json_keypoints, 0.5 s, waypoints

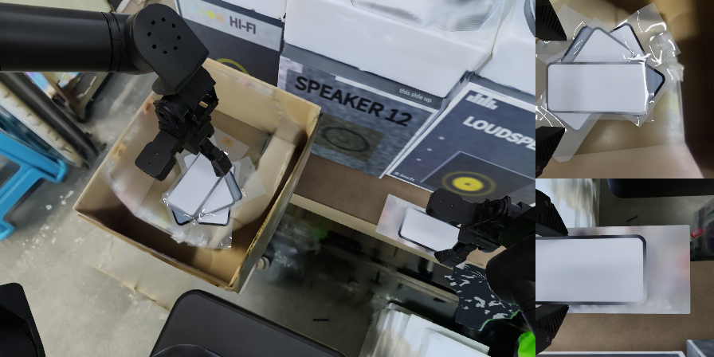R 469 -291 67, 1 5 -100, 100 -1 1, 76. L 388 266 175, 0 -3 -100, 17 99 -3, 94. Camera 164 16 913, 31 13 -94, 40 -92 0
{"right": {"points": [468.0, -297.2, 186.5, 420.8, -290.7, 66.3, 517.0, -291.6, 67.0]}, "left": {"points": [388.4, 269.3, 295.3, 397.9, 321.9, 173.6, 378.8, 209.3, 177.1]}}

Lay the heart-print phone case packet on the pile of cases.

{"right": {"points": [472.6, -303.4, 176.6, 432.0, -300.2, 56.6, 513.8, -300.5, 56.7]}, "left": {"points": [387.6, 270.4, 281.3, 396.9, 323.4, 160.0, 378.2, 211.5, 162.8]}}
